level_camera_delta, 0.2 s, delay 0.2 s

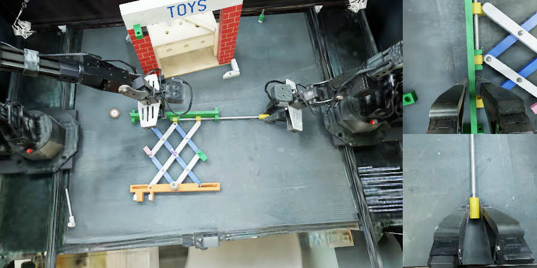R 188 804 329, -68 73 -2, -3 0 100, 12. L -122 783 330, 34 94 1, 3 0 -100, 9. Camera 818, -1 95 32, 100 1 0

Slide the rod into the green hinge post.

R483498499500500500493 L501500498500500500491
